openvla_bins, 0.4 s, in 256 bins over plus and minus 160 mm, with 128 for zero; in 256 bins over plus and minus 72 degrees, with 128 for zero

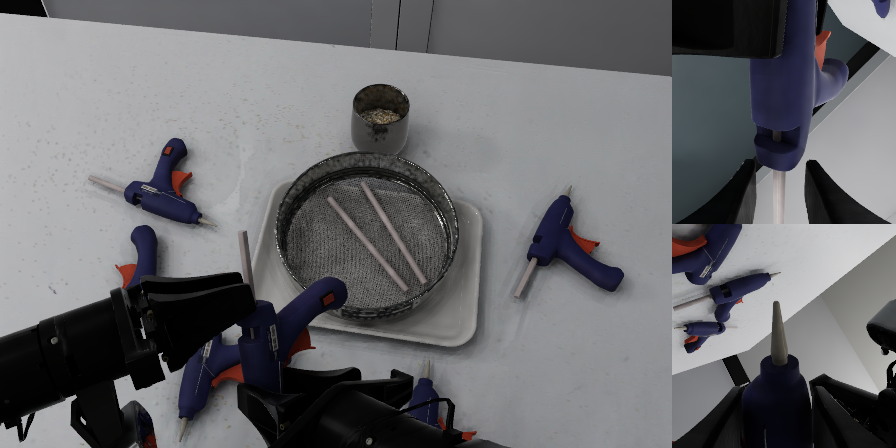R -53 130 559, -73 -19 65, -68 20 -71, 30. L -78 55 538, 92 -31 25, -32 -19 93, 26. Camera 718, 0 -57 -82

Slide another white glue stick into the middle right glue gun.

167 127 167 104 153 156 0 118 124 125 127 127 127 63
